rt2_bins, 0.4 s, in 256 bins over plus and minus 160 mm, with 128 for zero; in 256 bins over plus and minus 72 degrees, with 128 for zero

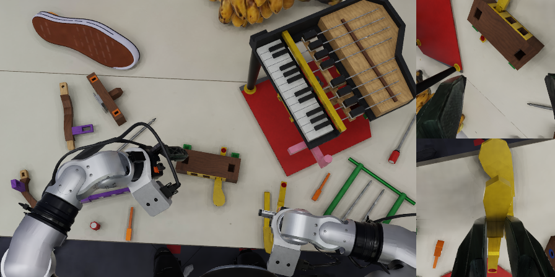R 182 -109 51, 11 4 -99, 22 97 6, 15. L 294 106 144, 24 -55 -80, -30 74 -60, 66. Camera 87 38 933, 31 0 -95, -2 -100 0

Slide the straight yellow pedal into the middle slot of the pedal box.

0 136 159 145 131 129 127 255 134 130 121 128 137 138 24
